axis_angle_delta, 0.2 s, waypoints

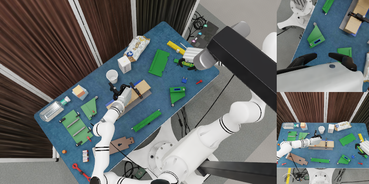R 336 -287 273, -7 32 -95, 90 42 7, 26, tips -10 75 129, -8 125 135, -15 88 81, -33 87 76, -52 92 73. L 493 77 170, 78 18 -59, -4 -94 -34, 15, tips -7 79 136, -5 119 142, 6 89 89, 23 90 84, 42 97 82. Camera 139 207 1201, 26 -21 -94, -64 -77 0

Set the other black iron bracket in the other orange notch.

right position: -2.4 -3.9 -4.5; rotation: -0.04 0.19 -0.98 5.7; gripper: 3.3; thumb: 0.0 0.1 0.0; index: 0.0 -0.1 0.0
left position: 0.6 0.3 -3.3; rotation: -0.99 0.11 0.11 11.5; gripper: 0.0; thumb: 0.0 -0.1 0.0; index: 0.0 0.0 0.0
